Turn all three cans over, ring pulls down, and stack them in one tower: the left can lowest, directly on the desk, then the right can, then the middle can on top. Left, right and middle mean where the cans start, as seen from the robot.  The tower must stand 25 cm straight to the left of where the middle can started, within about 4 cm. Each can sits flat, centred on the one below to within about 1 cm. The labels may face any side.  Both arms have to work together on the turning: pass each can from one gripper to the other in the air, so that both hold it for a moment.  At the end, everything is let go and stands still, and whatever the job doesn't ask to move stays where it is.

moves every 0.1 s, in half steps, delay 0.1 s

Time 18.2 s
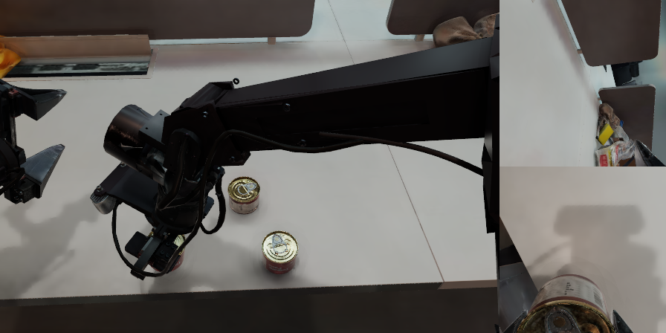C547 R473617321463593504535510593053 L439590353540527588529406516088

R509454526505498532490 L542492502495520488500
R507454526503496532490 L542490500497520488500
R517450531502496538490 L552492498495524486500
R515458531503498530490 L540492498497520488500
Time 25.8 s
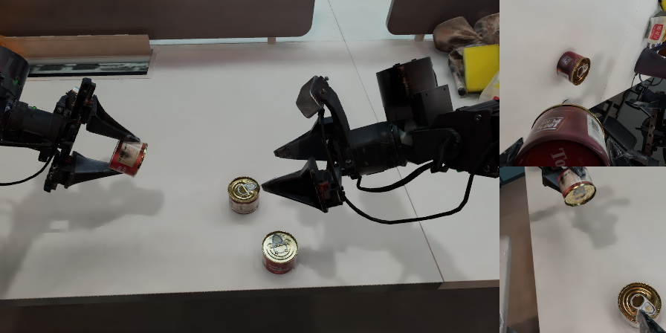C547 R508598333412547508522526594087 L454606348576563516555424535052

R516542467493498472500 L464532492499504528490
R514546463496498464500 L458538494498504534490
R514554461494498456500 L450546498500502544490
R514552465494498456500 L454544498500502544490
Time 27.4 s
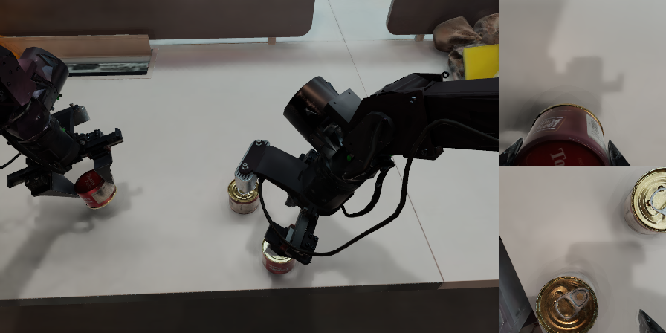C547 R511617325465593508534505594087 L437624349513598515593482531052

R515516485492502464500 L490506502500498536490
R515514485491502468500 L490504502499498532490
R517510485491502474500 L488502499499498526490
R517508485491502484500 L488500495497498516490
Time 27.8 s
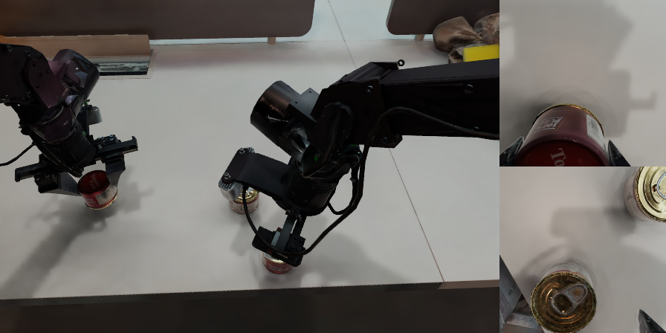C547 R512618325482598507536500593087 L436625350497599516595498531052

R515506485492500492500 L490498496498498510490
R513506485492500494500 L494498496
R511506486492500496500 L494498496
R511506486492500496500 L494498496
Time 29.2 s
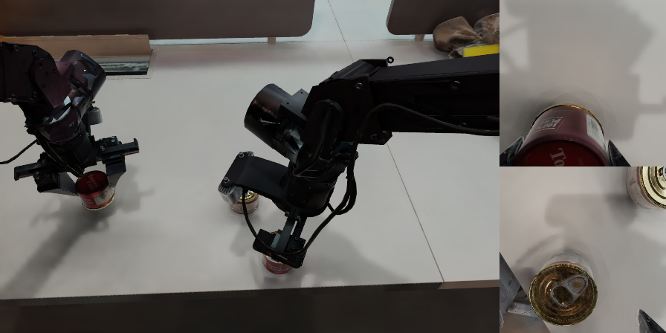C547 R513619324485599505536501593087 L436625350493599516595501532052

R502502494 L496498498
L496500498
L496500498
L496500498
L496498498
L496500498
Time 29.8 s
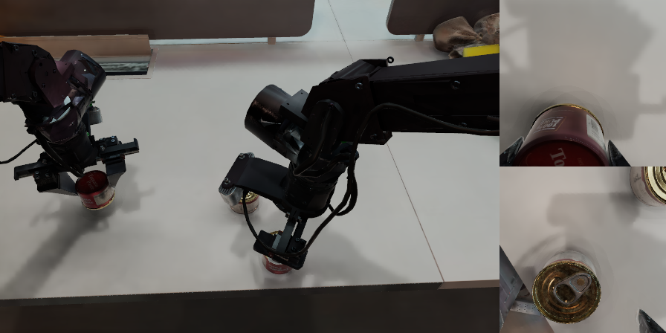C547 R513619323485599504536501593087 L435625349493599516595502532052

L496500498
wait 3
R498520500 L498512498
R496538500 L498524498
R492548504 L498530498
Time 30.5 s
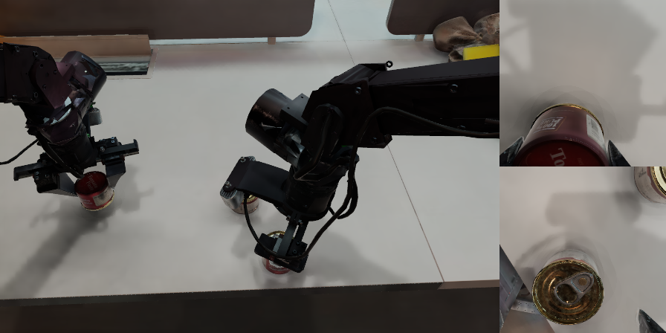C547 R514622323486599503536502593087 L435627349492599515595502532052

R488546505 L500526502
R488536505 L500520504
R490526506 L500516502
R492514504502500502483 L500510500
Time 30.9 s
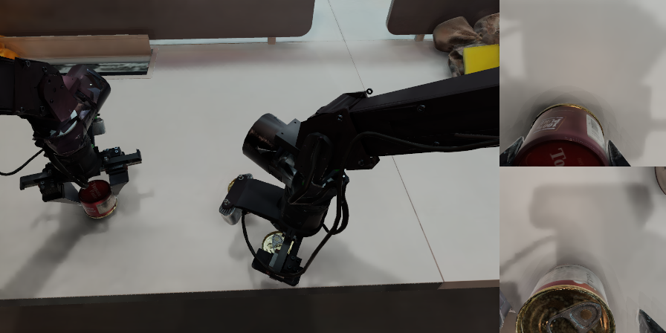C547 R513630323486599504536502593084 L435631349492599515595502532052

R494508504502500500483 L500508500
R496504502502500500473 L498506500500500500514
R496504502500500500481 L498504500
R498502504502500500475 L500504500500500500516
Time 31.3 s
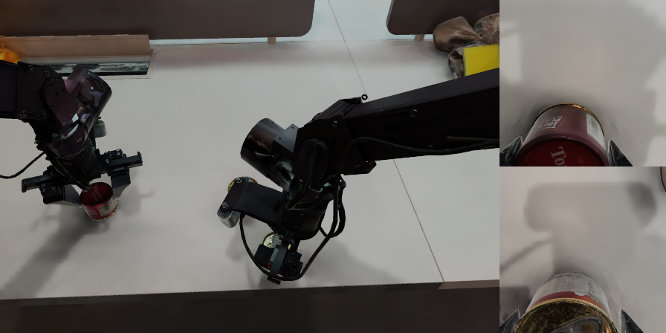C547 R512631323486599504536502593054 L435632349492598516595502532065

R498502504502500500483 L500504498500502500507
R498492504502500500487 L498492498500502500520
R500482504502500500487 L498480498500500500517
R498462508502498510487 L500460498498500490509
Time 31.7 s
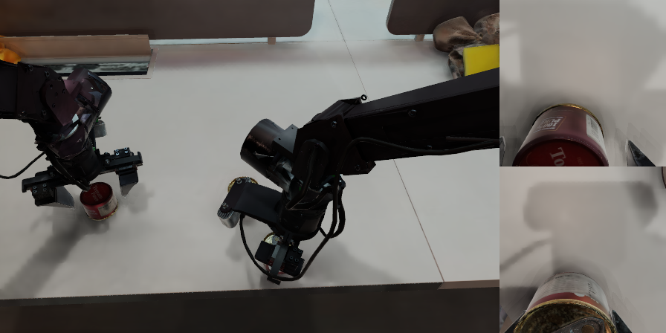C547 R513629323485599503536502593052 L435630350493599516595501532086

R493446514503498522490 L502446498499500478500
R485438521502498534490 L514434493498500464500
R479436525502498542490 L525428489496502458500
R471434529502496546490 L539426488496504454500
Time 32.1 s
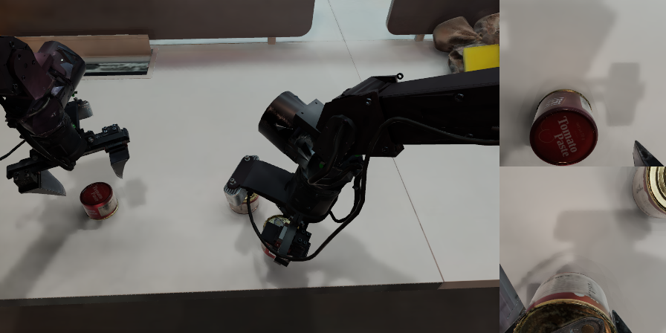C547 R511620326468595504536508593052 L437619350510598516593485534086

R465432532504496546490 L545426486498504452500
R456434536504496546490 L557428485498502452500
R450432542504496548490 L561430485498502452500
R448432544506496548490 L567436485496502450500
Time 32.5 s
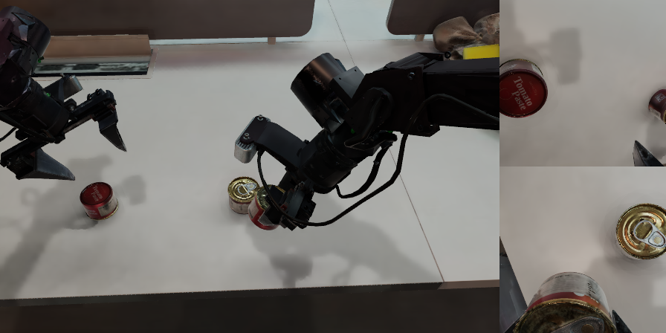C547 R506609332444583504533518593052 L446606348537591516585460533086

R448434542506496548490 L571440487496500450500
R450440540506496548490 L571448489496500450500
R450442538504496550490 L570450491498500450500
R452446534504496550490 L568458491500500448500
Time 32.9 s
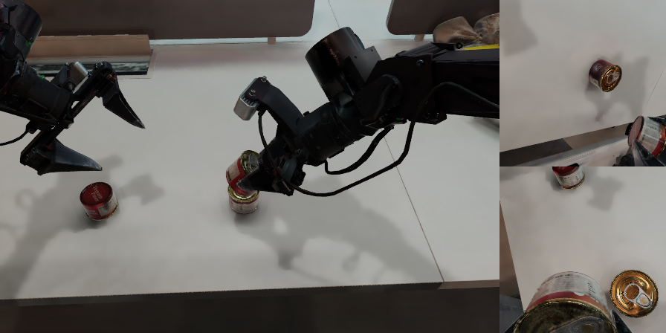C547 R498599339423564505527525593052 L458597347562577515570437535086

R457452528504496548490 L562462493500500450500
R471462519505498532490 L542474496500500466500
R473462517505498532490 L538476498500502466500
R475464517504498536490 L538478496500502464500
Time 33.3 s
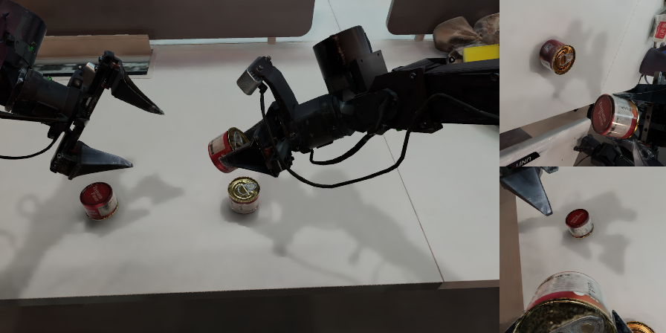C547 R492594343411546505521530593052 L466594346577562515553424537086

R477468513505496532490 L534478496502502466500
R481466511507498532490 L530478497504502466500
R484468509507498532490 L526480499502502466500
R484470509505498530490 L524482497501502468500
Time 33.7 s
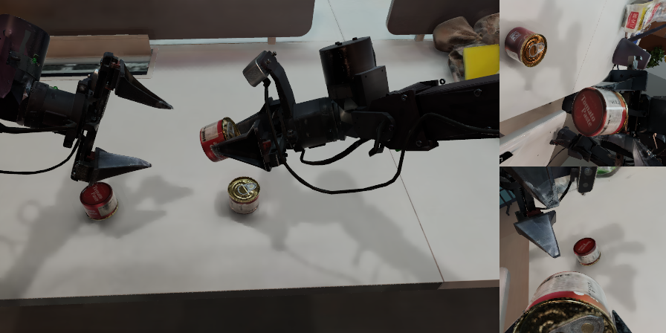C547 R490592344405529505515533593052 L472592346587546516538415537086

R488472507505498522490 L518482497503502476500
R490472506507498528490 L518482497501502470500
R490474506506498534490 L520482497502502462500
R492472506507498532490 L516482497502504466500
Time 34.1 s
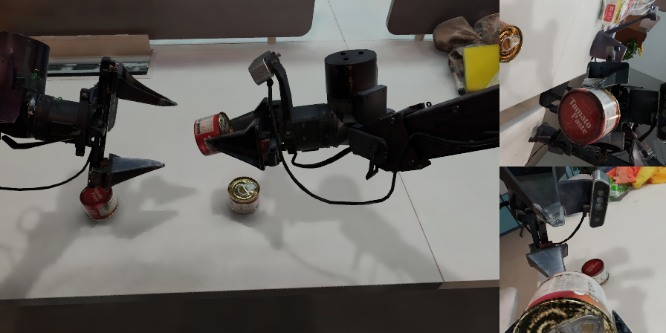C547 R487590345401514504509536593052 L475592345594531517522411539086

R494468506509500532490 L514478499506504466500
R496470504508500536490 L512482497504504462500
R498476502507500532490 L508482496503504468500
R500472500509500528490 L506478496505504474500
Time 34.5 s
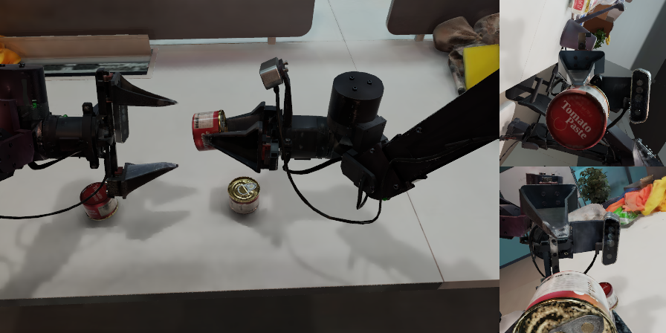C547 R487588346400494504502536593052 L477590346598510518502408538086

R502476502507502518490 L504482494505506484500
R502482502506502508490 L502488492502506492500
R500486502506502504490 L500492492
R500488502506502504490 L500498494
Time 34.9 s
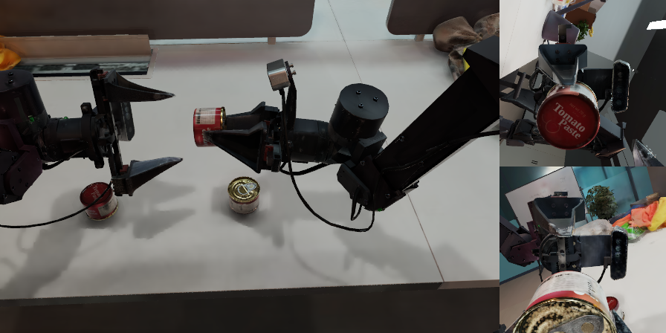C547 R487587345401490504500536593052 L478589346598505517498408538086

R500488502506502504490 L500498494
R500488502506502504490 L502498494
R500488502506502504490 L502498492
R500490502506502504490 L500498494
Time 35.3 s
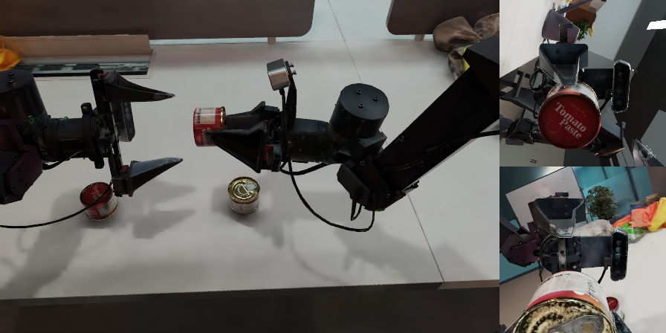C547 R487587345401490504500535594052 L478589346598505517498408538086

R500490502506502502490 L500498494
R500490502 L500498494
R500490502 L500498494
R500488502506502504490 L502498494
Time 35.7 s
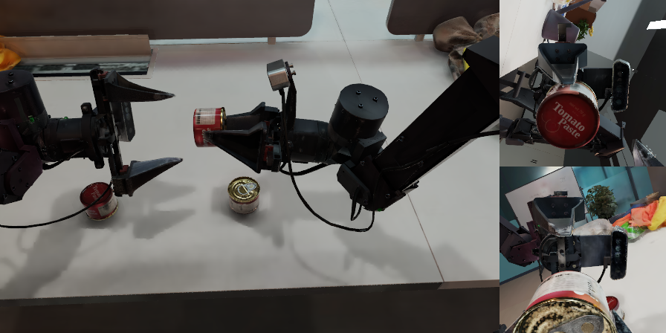C547 R487587345401490504500536593052 L478589346598505517498408538086

R500488502506502504490 L502498494
R500488502506502504490 L522500497
R500488502506502504490 L542502502
R500488502506502504490 L552500506
